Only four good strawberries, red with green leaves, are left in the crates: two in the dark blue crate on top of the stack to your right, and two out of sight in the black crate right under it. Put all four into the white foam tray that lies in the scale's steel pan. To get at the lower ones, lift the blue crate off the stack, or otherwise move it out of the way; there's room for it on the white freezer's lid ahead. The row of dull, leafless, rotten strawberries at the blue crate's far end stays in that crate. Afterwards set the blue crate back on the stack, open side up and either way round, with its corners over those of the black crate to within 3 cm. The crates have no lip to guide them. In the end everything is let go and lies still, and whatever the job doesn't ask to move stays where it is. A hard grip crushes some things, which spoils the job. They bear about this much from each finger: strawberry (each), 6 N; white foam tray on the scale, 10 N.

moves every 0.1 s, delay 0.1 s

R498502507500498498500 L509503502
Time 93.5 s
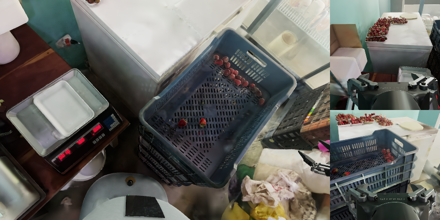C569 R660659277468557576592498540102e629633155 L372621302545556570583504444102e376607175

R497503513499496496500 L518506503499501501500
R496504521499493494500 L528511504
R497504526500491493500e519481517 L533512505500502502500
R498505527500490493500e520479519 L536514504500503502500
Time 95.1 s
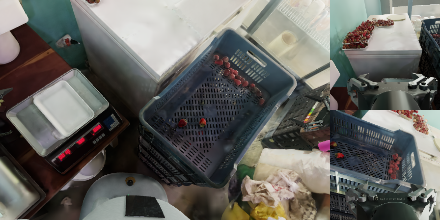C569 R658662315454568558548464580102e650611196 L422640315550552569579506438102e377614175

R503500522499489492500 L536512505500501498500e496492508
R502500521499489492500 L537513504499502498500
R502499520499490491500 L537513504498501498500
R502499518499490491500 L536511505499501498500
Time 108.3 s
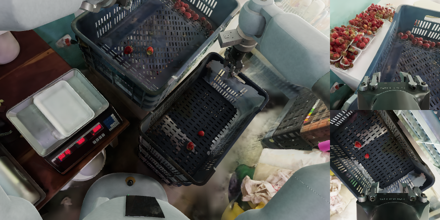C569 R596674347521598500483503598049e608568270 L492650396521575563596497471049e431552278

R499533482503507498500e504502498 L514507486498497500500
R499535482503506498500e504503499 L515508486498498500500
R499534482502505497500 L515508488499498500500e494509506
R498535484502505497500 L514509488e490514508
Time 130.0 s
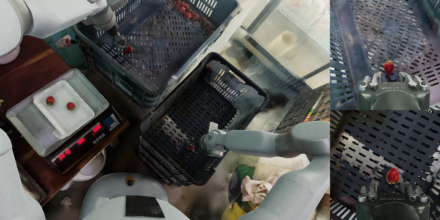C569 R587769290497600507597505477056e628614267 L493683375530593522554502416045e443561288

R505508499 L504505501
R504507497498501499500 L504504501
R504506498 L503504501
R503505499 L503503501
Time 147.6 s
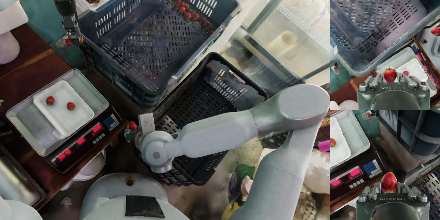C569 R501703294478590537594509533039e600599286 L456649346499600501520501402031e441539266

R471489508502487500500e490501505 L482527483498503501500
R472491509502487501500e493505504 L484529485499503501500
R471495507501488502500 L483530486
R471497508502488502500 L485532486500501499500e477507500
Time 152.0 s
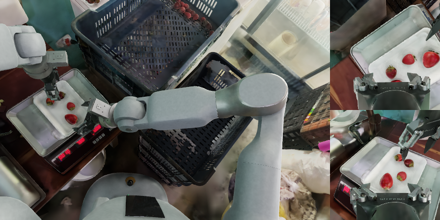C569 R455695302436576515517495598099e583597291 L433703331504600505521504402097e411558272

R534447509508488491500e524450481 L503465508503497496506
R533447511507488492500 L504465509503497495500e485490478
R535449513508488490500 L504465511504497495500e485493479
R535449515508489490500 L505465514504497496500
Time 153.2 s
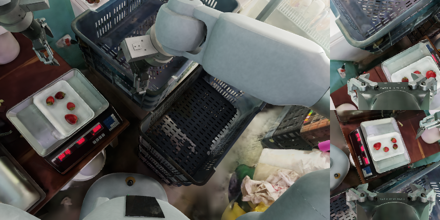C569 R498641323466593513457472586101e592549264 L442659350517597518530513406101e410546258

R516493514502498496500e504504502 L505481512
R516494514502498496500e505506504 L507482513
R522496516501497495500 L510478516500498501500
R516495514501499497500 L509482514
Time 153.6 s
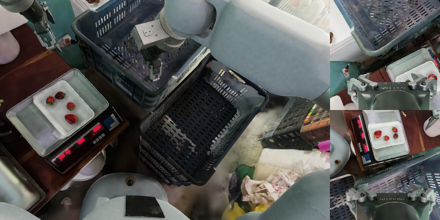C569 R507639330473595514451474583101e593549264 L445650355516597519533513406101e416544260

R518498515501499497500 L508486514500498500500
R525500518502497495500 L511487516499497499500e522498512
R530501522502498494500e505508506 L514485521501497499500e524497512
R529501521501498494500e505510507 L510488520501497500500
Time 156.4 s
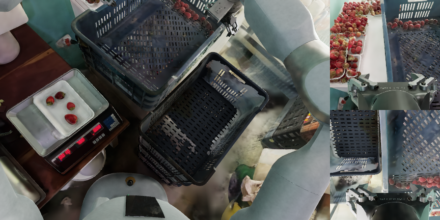C569 R582652386522592531424497565101e591569280 L477653405537579548576504435101e434560285

R511504508 L506507504500498497500
R507502505500499499500 L503504503e505501502
R507502504501499498500 L502503503501499499500e505499501
R506502504501499498500e506507501 L502503502501499499500
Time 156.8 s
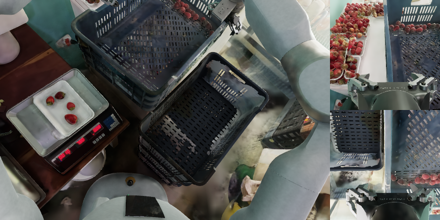C569 R585653389524591533423498563101e591571281 L479655407539577550577502437101e434562287

R505503502500499498500e506509502 L502504500500499499500
R503504502 L502505501500499499500
R504502503501500499500 L502504501501499499500
R505501504 L502504500
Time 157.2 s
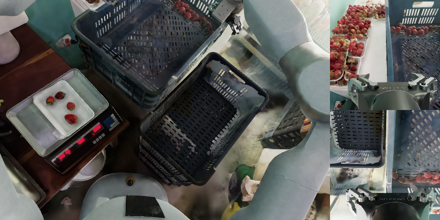C569 R587654390526590534422500562101e592573282 L479656408539576552578502438101e434562287

R504502502500499499500 L502504499500499499500
R503502501 L502502500
L501503498
L500501499
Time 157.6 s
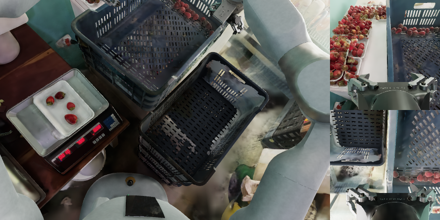C569 R588655390527590534421500562101e592574282 L480657408539576553579502439101e434563287

hold
hold
R500512499501500500460 L501513498499500500460
R500523499501500500460 L501525497499500500460
R501533496499500500460 L500533497499500500460
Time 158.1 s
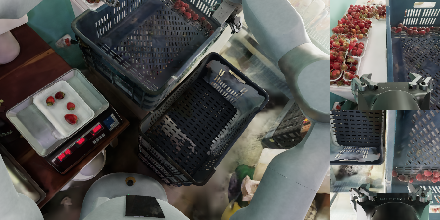C569 R588659391527590535421499562072e592575283 L480661408539576552579501439073e434564288

R501534497499501500460 L500534497500500500460
R501521497499501500460 L500520498500500500460
R500508497499500500460e505507501 L501507497499500500460
R500499500500500500467e505504499 L501499500500500500468
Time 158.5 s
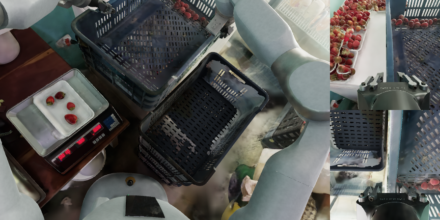C569 R588667391527590534421500562019e593578284 L480670407539576552579501439020e433568290

R501500499500501500481 L501499500500500500482
R503500499500501500488 L501499500500500500489
R503500499500500500488 L501499500500500500489
R506490494500500500488 L504490496500500500489
R509481490 L507480492
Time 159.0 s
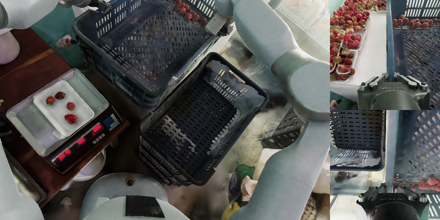C569 R588667389527590534421500562012e595578282 L480670406539576551579501439012e433566289

R516478483 L514478485
R522478479 L520479481e491481486
R525484475 L524486477e491484487
R524489474 L522492475
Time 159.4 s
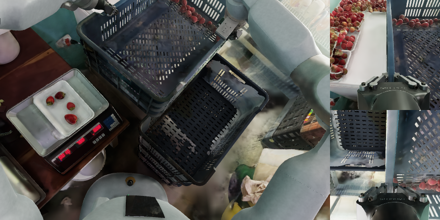C569 R596662380527590533421501562012e604573276 L488665398539577551579501439012e432560285

R523492474 L521494475
R523492474 L522493476
R523492474 L522493476
R523492475e527498473 L522493476
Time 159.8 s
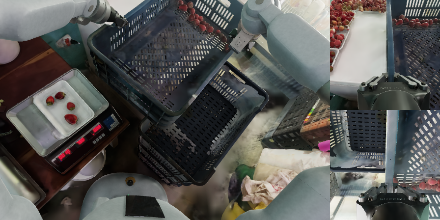C569 R605662369527591533421501562012e615570266 L498665386539577550579500439012e431555281

R523492475e526500472 L522494477e494493492
R523491475 L522494477e493495493
R522491475 L522493476
R522491475 L521494477
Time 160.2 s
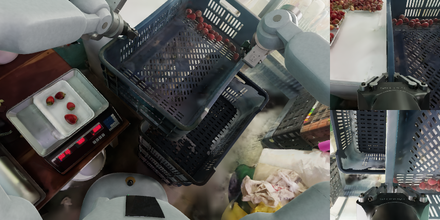C569 R615662358527591533421501562012e625570255 L507665375539577550579500439012e431552278

R523492475 L522494477
R523492475 L522494477
R522492475501501499490 L522494477502501499490e497497497
R522491475 L521494477e496500498
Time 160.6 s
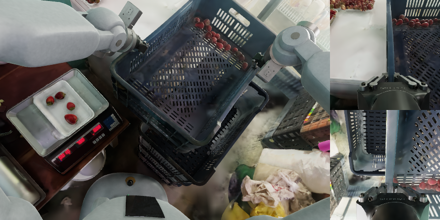C569 R625662347527591532422501563012e633571243 L517665364539577550578500438012e433549276

R522491475 L522495477
R524492475 L523494477
R523493475e518517465 L523494477
R523492476e517519465 L522494478e497504503
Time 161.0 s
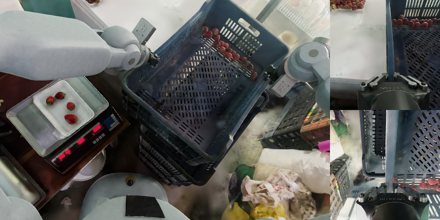C569 R634662335528591532422502563012e641576230 L526665353540577550578500438012e434549276

R522493476 L522495478e494509507
R522493476 L522496478
R522498475 L522502478
R521501476502500498490 L521507479501500498490e503514513
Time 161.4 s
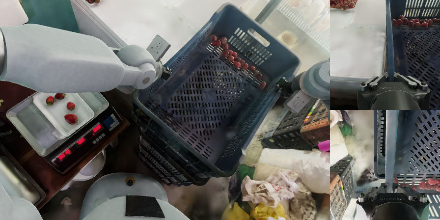C569 R644663324528591532422501563012e647585217 L536666342540577550578500437012e436552279

R516509480 L517516484e498524521
R513514484501501497490e504518481 L514523488501500498490
R508518489501501497490e502510490 L509528494501500497490
R504518495 L505527500e499528519
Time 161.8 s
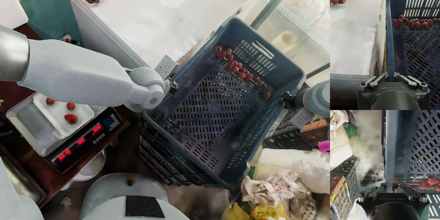C569 R650670316530590532423503564012e649593209 L542676335542576550577498437012e437559286

R502510499 L502515503501500498490e493523514
R500507501501500498490 L500513505
R500507504 L500513508501500498490
R500508503500501498490 L500514507
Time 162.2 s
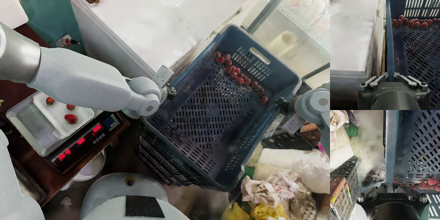C569 R649677314531590531423504564012e650595208 L542685334544575549577497436012e437567291

R501505504 L500510507e495516508
R502499505 L502503507e493514506
R501498505 L501502507
R501498505 L501502508501499498490
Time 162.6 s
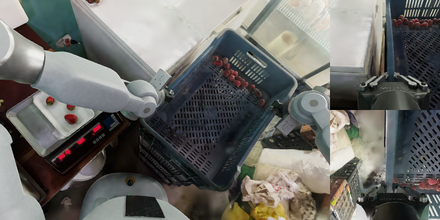C569 R649681314532590530424506565012e650594210 L542689334545575548576496435012e436572293

R500498506 L500502508
R500498505502500498490 L500502508
R500497505 L500499507
R500497504 L500500506
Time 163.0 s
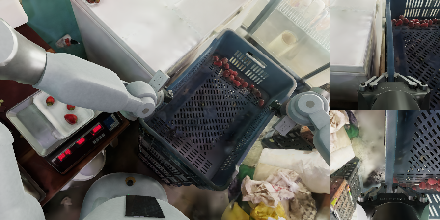C569 R649682314533589531424506565012e650594210 L542691335545575548576495436012e436574294

R501499504 L500501506e494509503
R501500503 L500502506e494511503
R500499503 L500500506
R501498503 L500498506
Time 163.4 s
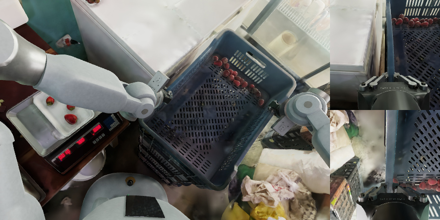C569 R649683314533589531424506565012e649593211 L542693335545575548576495436012e435577295

R501498503 L501497506
R501498503 L501497506
R501498503 L501497506
R501498503 L501497506
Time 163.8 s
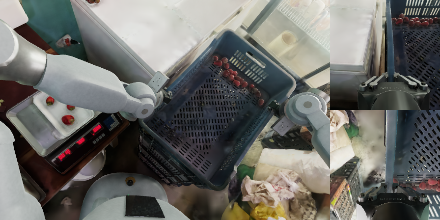C569 R649683314534589531424506565012e649593211 L542693335545575548576495436012e435577295

R501498503 L501497506
R501498503 L501497506
R501498503 L501497506
R501498503 L501497506
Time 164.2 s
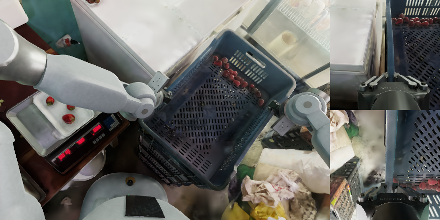C569 R649683314534589531424506565012e649593211 L542693335545575548576495436012e435577295

R501497503501500499538 L500496506501500499539
R501497503501500499538 L500495506501500499539
R499483502500500500532 L499482504501500499532
R498470502500500500513 L499471499500500500513
R498455505 L499459499
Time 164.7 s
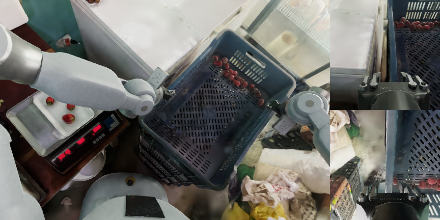C569 R649677315534589531424506565049e649593210 L542686337545574550577495436049e432574293

R497450503 L498455498e480482486
R497457504 L498462499e482488488
R499468504 L499472498
R500484502 L499487497
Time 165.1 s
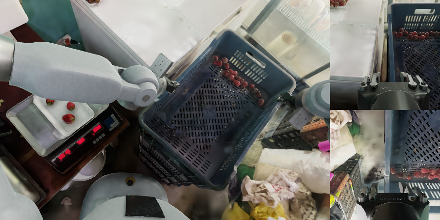C569 R648662315534589531424506565049e649590209 L541671337545574550577495436050e427568288

R501492502e498491500 L500496498
R500498500e498493500 L499503497
R501498499 L499503497
L499502498
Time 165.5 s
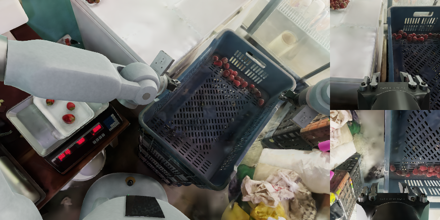C569 R648660316534589532424506565049e648588209 L541669337546574550577495436050e426567287

hold
hold
hold
hold
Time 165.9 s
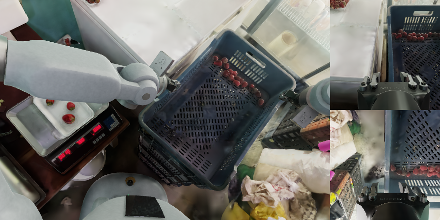C569 R648660316534588532424506565049e648588209 L541669337546574550577496436050e426567287

hold
hold
hold
hold
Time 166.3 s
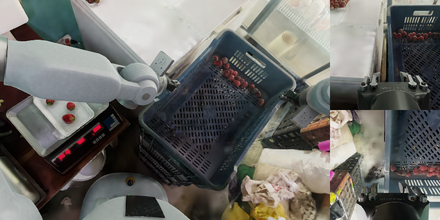C569 R648660316534588532424506565049e648588209 L541670337546574550577495436050e426567287

hold
hold
hold
hold
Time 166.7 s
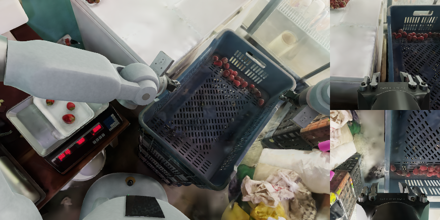C569 R648660316534588532424506565049e648588209 L541669337546574550577495436050e426567287

hold
hold
hold
hold
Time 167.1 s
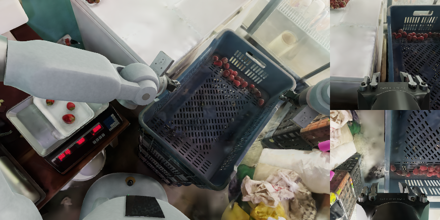C569 R648660316534588532424506565049e648588209 L541669337546574550577495436050e426567287

done
